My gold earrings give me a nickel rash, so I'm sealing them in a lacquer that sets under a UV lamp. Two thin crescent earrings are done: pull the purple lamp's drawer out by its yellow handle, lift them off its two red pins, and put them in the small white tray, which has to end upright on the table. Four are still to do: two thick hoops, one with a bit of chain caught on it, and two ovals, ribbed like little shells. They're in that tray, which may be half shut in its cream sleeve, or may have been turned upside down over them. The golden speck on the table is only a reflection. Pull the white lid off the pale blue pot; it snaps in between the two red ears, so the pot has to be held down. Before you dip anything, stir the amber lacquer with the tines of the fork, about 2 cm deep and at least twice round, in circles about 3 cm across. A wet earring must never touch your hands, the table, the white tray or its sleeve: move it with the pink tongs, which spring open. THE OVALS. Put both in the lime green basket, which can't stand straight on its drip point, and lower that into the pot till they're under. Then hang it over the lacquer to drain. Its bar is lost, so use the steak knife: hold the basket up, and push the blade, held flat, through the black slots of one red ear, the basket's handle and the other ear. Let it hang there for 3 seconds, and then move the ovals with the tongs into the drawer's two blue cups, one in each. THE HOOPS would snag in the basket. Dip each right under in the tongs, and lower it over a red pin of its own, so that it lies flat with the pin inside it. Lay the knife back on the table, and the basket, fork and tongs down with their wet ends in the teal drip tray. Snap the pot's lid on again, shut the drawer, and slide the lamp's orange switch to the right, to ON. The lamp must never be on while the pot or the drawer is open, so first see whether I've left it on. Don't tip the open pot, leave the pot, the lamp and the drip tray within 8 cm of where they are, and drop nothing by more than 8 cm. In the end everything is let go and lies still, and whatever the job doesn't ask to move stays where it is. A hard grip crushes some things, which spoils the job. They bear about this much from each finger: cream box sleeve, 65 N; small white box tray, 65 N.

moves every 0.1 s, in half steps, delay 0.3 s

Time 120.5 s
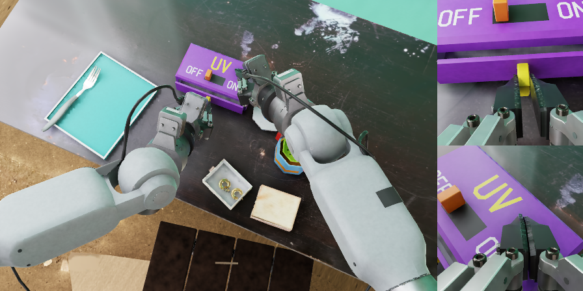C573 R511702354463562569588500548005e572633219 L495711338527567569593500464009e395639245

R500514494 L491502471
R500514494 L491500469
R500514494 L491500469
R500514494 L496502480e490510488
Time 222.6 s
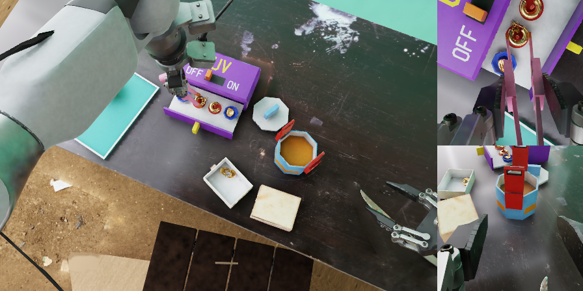C573 R570679282435546560568500573060e620626148 L482693338506600502515501401029e436593259

hold
hold
L500500500500500500514
L500500500500500500505
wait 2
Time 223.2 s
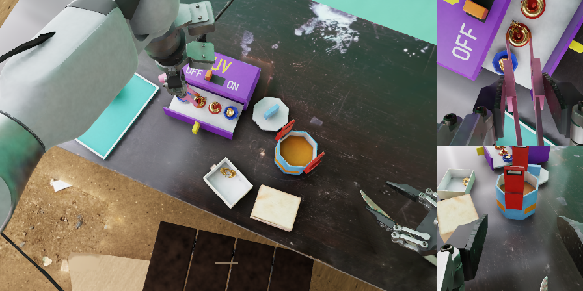C573 R570679282435546560568500573060e620626148 L482694338506600502515501401030e436594260

hold
hold
hold
hold
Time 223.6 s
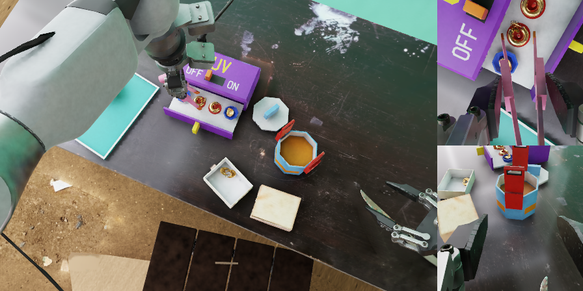C573 R570679282435546560568500573060e620626148 L482694338506600502515501401035e435593259

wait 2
L499476496
L498452492
L488442493504494493500
L473448494507490488500
L463476488511484480500
L466496485513482475500
L466514477513482473500e376488465
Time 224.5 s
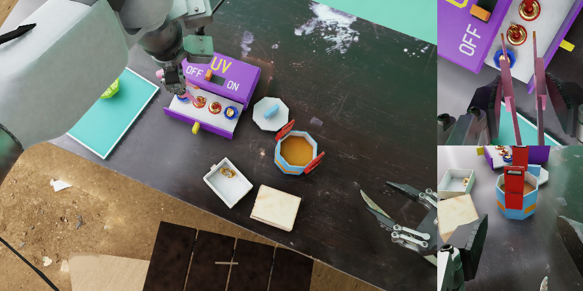C573 R570679282435546560568500573060e620626148 L480685337508600504518503402035e429588258

L471518480515482473500e392494462
L465522481515484474500
L463528482513482473500
L469528482515482473500
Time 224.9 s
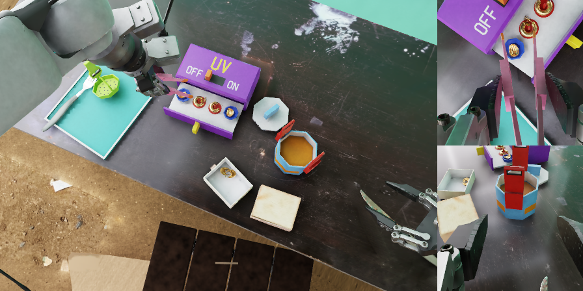C573 R570679282435546560568500573060e620626148 L474684337524595517532509406035e405585252

L472528483515482473500e419528454
L471528482513482473500e429526453
L466532483513480475500
L464532484515480473500
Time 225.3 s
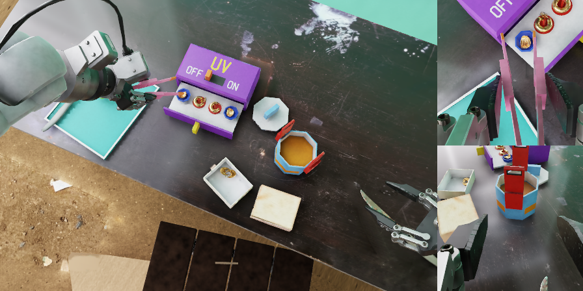C573 R570679282435546560568500573060e620626148 L467689336538586533547513413035e386590243

L468534483515482473500
L466532485513480473500
L466532485513480473500
L465532488515480473500
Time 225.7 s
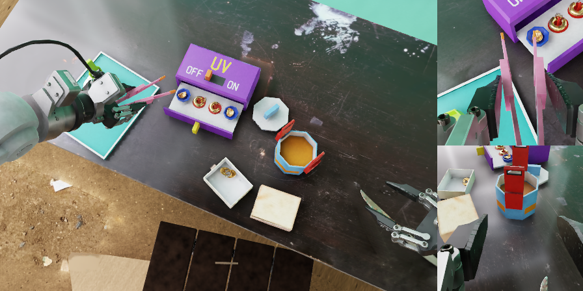C573 R570679282435546560568500573060e620626148 L460694334548573549561512422035e373597234

L462534486515480474500
L462536486513480475500
L462536486513480475500
L467540489511482480500
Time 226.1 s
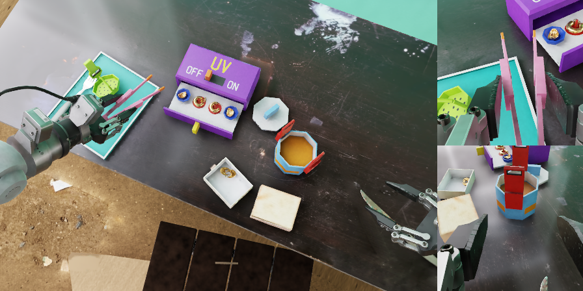C573 R570679282435546560568500573060e620626148 L454698333553556564573508432035e366604228

L470542490506486486500
L479534494505492488500e502532501
L486524496504494493500e501528498
L492518500
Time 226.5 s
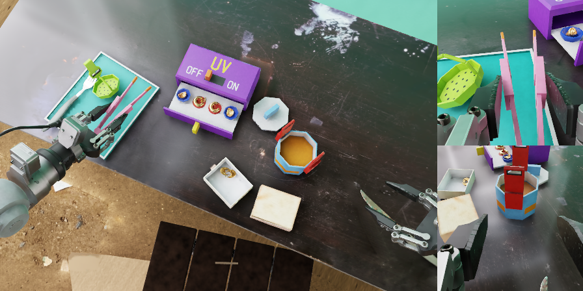C573 R570679282435546560568500573060e620626148 L448704332552541575582500443035e365611226

L498514501
L499514502
L497516503
L496516501
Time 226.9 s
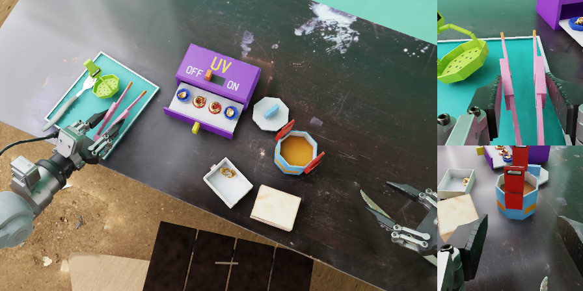C573 R570679282435546560568500573060e620626148 L446709331551537578584498446035e365615227

L498512501e499516496
L500506500502500499512e496514493
L498500501502500499512
L492500502500500500509
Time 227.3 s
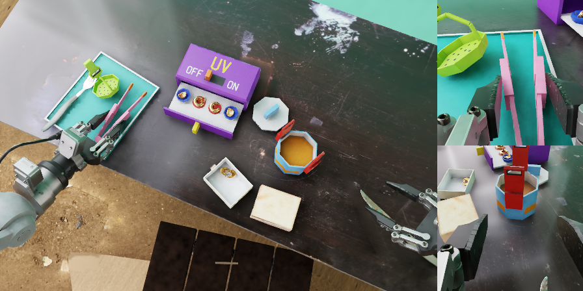C573 R570679282435546560568500573060e620626148 L446712331551537578584498446035e366616228

L493498504
L493498504
hold
hold
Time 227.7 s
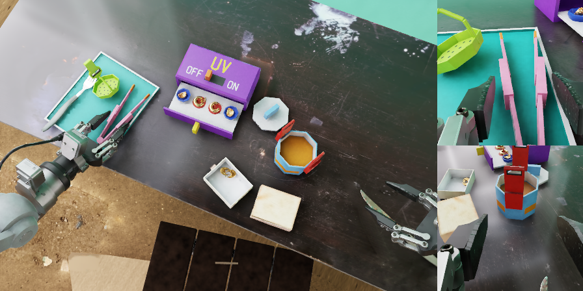C573 R570679282435546560568500573060e620626148 L446712331552536578584498445046e366618227

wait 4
L500466500
L500434500
L534416502497506505485
L570422502492512509485
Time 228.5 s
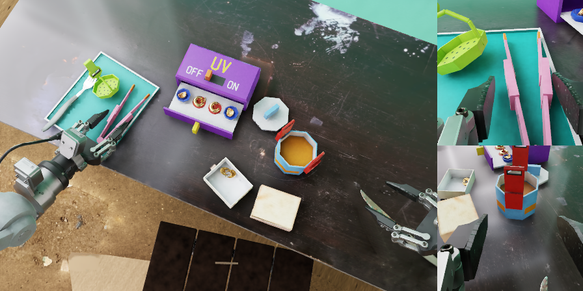C573 R570679282435546560568500573060e620626148 L446712331551537578584498446046e366617226

L589442504494512506488
L583468506495510504500e515506521
L584492500493510504500e521516529
L556494500497506503500
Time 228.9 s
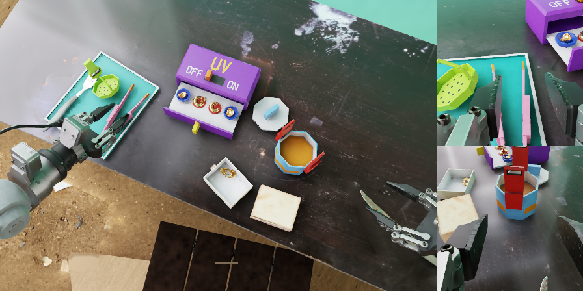C573 R570679282435546560568500573060e620626148 L452699331552543574582499443034e363612223

L558496499497506503500
L567502500495506506500
L585494503495508506500
L556494504497506503500
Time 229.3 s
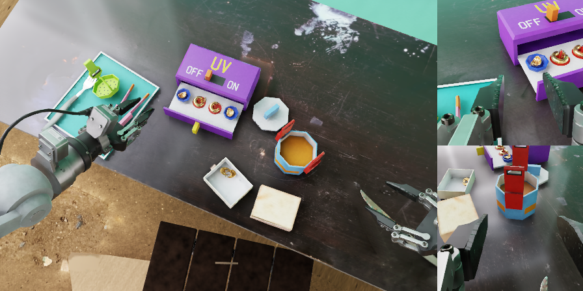C573 R570679282435546560568500573060e620626148 L465697332554547569579500438032e366613228

L552494505497504503500
L562500504495504506500
L586494501495508506500e540518536
L555494502497506503500e525518520
